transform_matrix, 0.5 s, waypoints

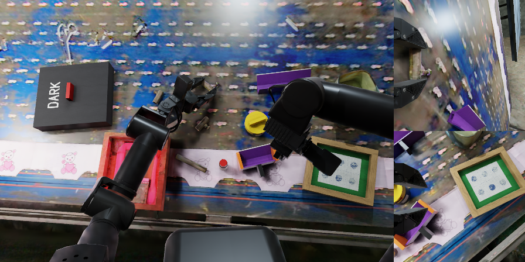R 360 -201 160, 9 -21 -97, -78 59 -20, 38. L 634 52 18, 66 -56 -50, -64 -76 0, 57. Camera 153 -3 1015, 28 9 -95, 4 -100 -8
right matrix: -0.621 -0.779 0.092 0.360 -0.777 0.594 -0.209 -0.201 0.108 -0.201 -0.974 0.160; gripper: 0.038
left matrix: 0.380 -0.645 0.663 0.634 -0.322 -0.764 -0.559 0.052 0.867 -0.001 -0.498 0.018; gripper: 0.057

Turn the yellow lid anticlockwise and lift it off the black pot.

right matrix: -0.621 -0.779 0.091 0.361 -0.776 0.594 -0.209 -0.201 0.109 -0.201 -0.974 0.160; gripper: 0.040
left matrix: 0.380 -0.644 0.664 0.634 -0.320 -0.765 -0.559 0.051 0.868 0.001 -0.496 0.018; gripper: 0.082
